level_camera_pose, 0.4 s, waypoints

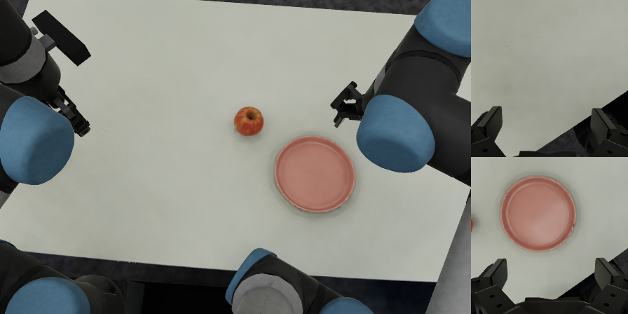R 232 598 269, -3 100 -2, 73 1 -68, 85. L -284 581 304, 2 100 0, 73 -2 -68, 85. Camera 890, 2 93 36, 100 -2 0
R558649317497600498573501432085 L429645326502600500573498432085

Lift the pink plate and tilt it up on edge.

R578674320484599503588516455046
